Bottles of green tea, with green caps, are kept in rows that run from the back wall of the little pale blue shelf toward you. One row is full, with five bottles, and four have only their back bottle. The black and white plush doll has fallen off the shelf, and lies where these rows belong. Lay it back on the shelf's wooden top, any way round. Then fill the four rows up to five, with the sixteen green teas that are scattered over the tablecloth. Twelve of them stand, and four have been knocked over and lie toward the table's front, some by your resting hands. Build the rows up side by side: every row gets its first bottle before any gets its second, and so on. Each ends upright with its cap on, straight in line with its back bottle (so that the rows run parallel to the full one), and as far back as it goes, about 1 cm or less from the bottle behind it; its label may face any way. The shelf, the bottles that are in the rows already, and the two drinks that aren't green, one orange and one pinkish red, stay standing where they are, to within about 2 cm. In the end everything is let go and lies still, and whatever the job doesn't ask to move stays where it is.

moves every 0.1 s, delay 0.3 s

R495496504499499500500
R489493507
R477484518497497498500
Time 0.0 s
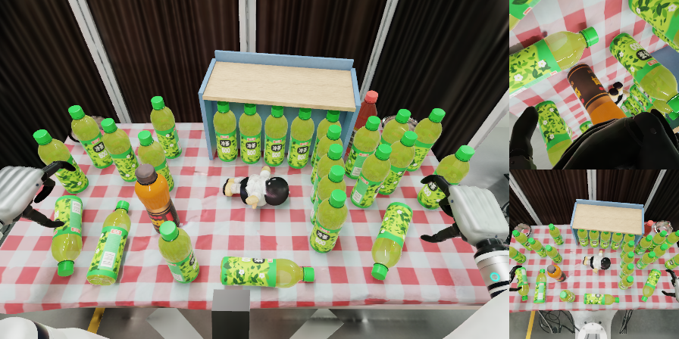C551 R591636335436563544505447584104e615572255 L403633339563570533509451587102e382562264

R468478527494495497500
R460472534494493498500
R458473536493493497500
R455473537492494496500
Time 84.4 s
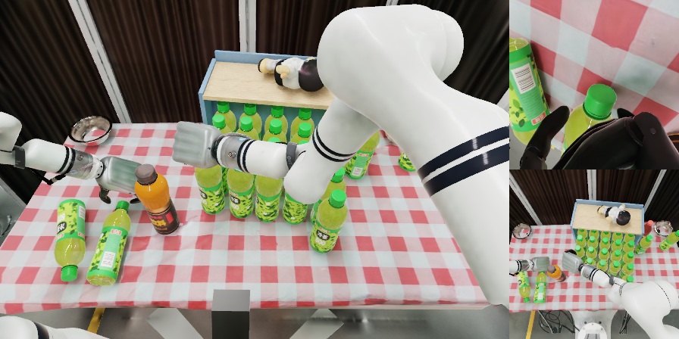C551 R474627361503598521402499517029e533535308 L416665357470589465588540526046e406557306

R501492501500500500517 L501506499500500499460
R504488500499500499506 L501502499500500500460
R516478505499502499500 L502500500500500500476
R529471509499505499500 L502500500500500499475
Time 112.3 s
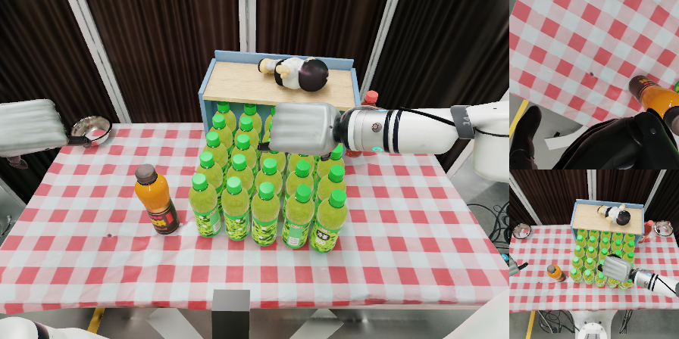C551 R521605345501600509401500514096e608537280 L409605343496600507588500547097e392517270

done
